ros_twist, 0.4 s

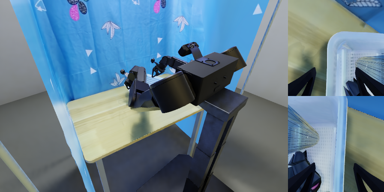R 585 -290 116, 36 36 -86, 31 -92 -25, 69. L 593 -42 113, 47 -8 -88, 31 -92 25, 69. Camera -283 568 739, 63 -53 -56, -65 -76 0

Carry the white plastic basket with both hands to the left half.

right_twist: {linear: {x: -0.001, y: 0.002, z: -0.023}, angular: {x: 0.00, y: -0.01, z: 0.01}}
right_gripper: {position: 0.069}
left_twist: {linear: {x: -0.003, y: -0.005, z: -0.027}, angular: {x: -0.04, y: 0.05, z: -0.01}}
left_gripper: {position: 0.070}
